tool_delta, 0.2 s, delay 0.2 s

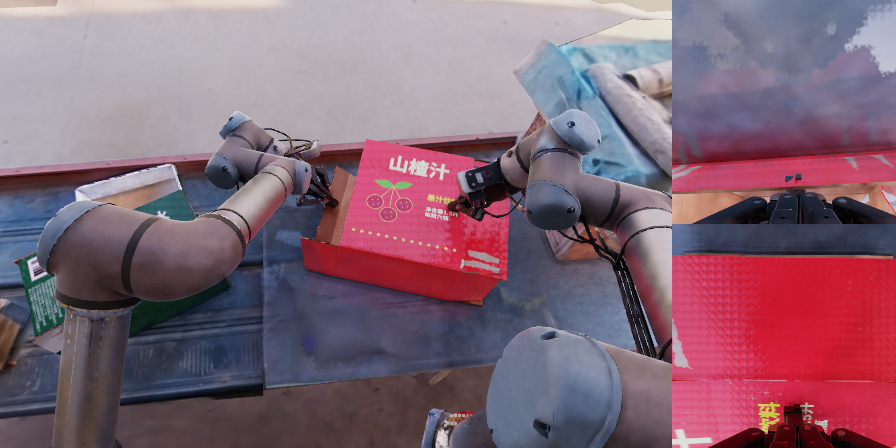R 260 811 492, -41 91 10, -22 0 -98, 1. L -7 944 586, 76 54 -35, 42 0 91, 1. Camera 995, 0 87 48, 100 0 0

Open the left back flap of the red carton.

R500501502499500500499 L532498507500502500499
